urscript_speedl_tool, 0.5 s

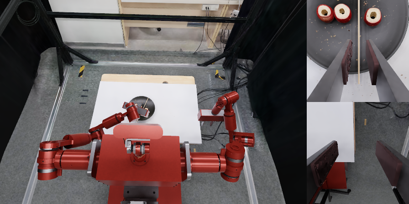R 372 1131 465, 0 100 -1, 100 0 -2, 49. L -76 1189 576, 13 94 32, 93 0 -37, 17. Camera 1257, 1 87 49, 100 -2 0

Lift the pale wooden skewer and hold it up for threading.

speedl(in_tool([0.000, 0.000, 0.000, 0.00, 0.00, 0.00]), a=5) # right
rq_move(143) # right
speedl(in_tool([0.004, 0.003, 0.064, 0.00, 0.00, 0.00]), a=5) # left
rq_move(211) # left
